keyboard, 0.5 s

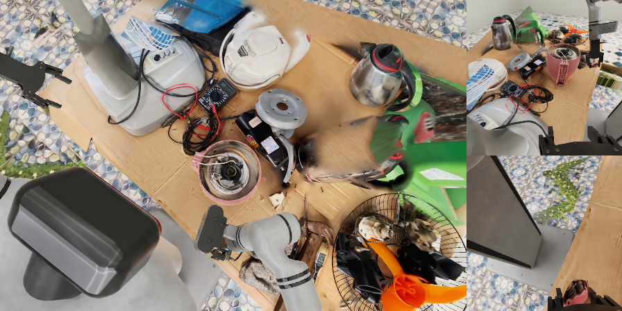R -44 873 -15, -38 92 -8, 26 19 95, 43. L -403 675 326, 68 71 -18, -25 0 -97, 59. Camera 960, 0 97 25, 100 0 0

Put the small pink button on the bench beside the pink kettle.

R> a53 f3 w33 e8 l1 x43
